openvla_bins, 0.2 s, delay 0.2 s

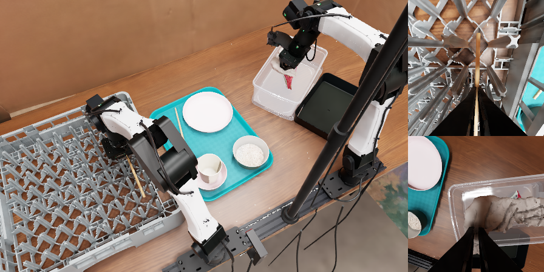R 272 -234 1056, -19 41 89, 61 -67 43, 4. L -246 60 982, -4 49 87, 89 -38 25, 6. Camera 941, 0 -54 -84

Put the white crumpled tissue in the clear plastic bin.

134 138 144 127 126 125 0 128 127 128 128 128 128 0
